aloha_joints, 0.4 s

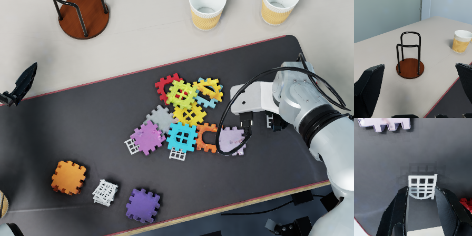R joints -87 -60 97 28 23 26 67, 321 -236 38, -2 0 -100, 98 -21 -2, 27. L joints -63 37 7 54 -14 10 -58, 460 193 185, 77 -62 -15, -63 -78 0, 82. Camera 58 1 929, 32 -6 -95, -19 -98 0
[-1.092, 0.646, 0.115, 0.934, -0.239, 0.180, -1.007, 1.00, -1.516, -1.050, 1.685, 0.491, 0.406, 0.461, 1.171, 0.33]

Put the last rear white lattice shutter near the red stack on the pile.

[-1.092, 0.646, 0.115, 0.934, -0.239, 0.180, -1.007, 1.00, -1.529, -1.059, 1.685, 0.476, 0.404, 0.477, 1.164, 0.28]
